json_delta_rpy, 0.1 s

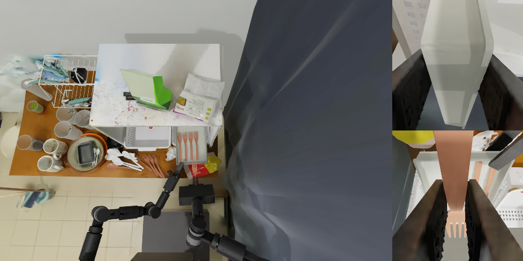R 449 -159 310, 57 4 -82, -7 100 0, 10. L 542 -79 158, 88 -47 1, -1 0 100, 29. Camera 414 -162 1458, 25 0 -97, 0 -100 0

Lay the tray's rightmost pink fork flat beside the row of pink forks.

{"right": {"grip": 0.00}, "left": {"position": {"x": 6.2, "y": 0.1, "z": 0.0}, "grip": 0.00}}
